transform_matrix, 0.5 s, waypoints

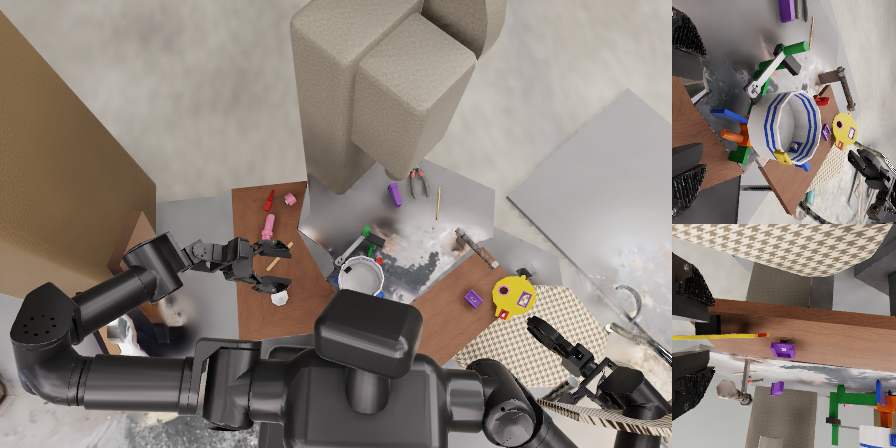R 197 -470 54, 67 64 -38, 21 33 92, 25. L 279 181 182, 8 -82 -57, -100 -9 0, 54. Camera 20 58 1302, 32 1 -95, 6 -100 1
right matrix: -0.712 0.205 0.671 0.197 0.696 0.333 0.637 -0.470 -0.093 0.920 -0.380 0.054; gripper: 0.025
left matrix: 0.052 -0.996 0.077 0.279 -0.569 -0.093 -0.817 0.181 0.821 -0.001 -0.571 0.182; gripper: 0.054

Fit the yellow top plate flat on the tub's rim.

right matrix: -0.705 0.208 0.678 0.214 0.701 0.346 0.623 -0.455 -0.105 0.915 -0.390 0.045; gripper: 0.024
left matrix: 0.051 -0.996 0.078 0.279 -0.569 -0.093 -0.817 0.181 0.821 -0.002 -0.571 0.182; gripper: 0.055
